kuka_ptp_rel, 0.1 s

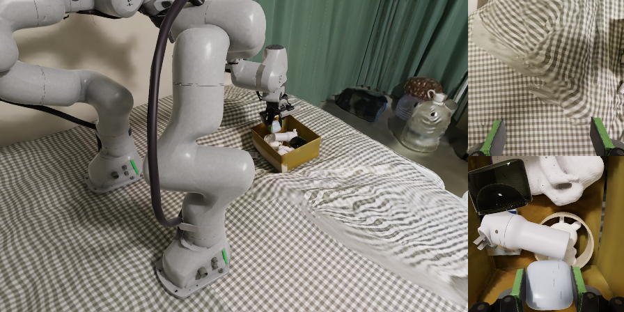R joints 43 22 -20 -120 6 146 126, 561 -31 106, 10 -4 -99, -96 25 -11, 49. L joints 4 -63 5 -160 2 127 11, 355 310 414, 51 1 -86, -4 -100 -4, 87. Camera -293 -703 808, 53 58 -63, 74 -68 -1

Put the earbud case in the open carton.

R: PTP_REL {A1 -0.05, A2 0.22, A3 0.10, A4 0.01, A5 0.03, A6 0.19, A7 0.04}
R: GRIP(9.4)
